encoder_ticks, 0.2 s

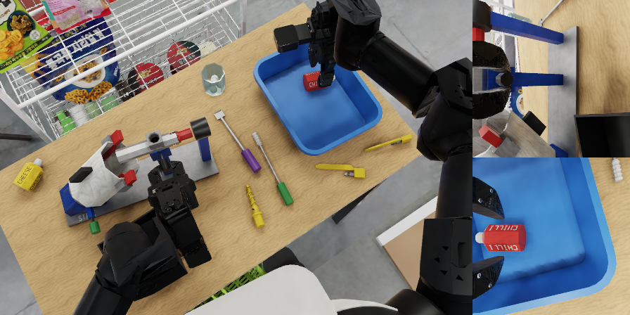R joints -57 -51 59 -56 13 23 75, 506 -502 58, 0 1 -100, 93 -36 0, 54. L joints -41 21 -57 -111 -90 -38 -78, 477 -47 159, 69 -17 -71, 24 97 0, 18. Camera 137 6 1077, 28 -19 -94, -57 -82 0
1401,1470,2725,1412,2195,2312,2903,54,1582,2286,1399,783,1021,1611,1160,18

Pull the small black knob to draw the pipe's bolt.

1401,1470,2725,1412,2195,2312,2903,55,1587,2291,1398,771,1022,1612,1155,0
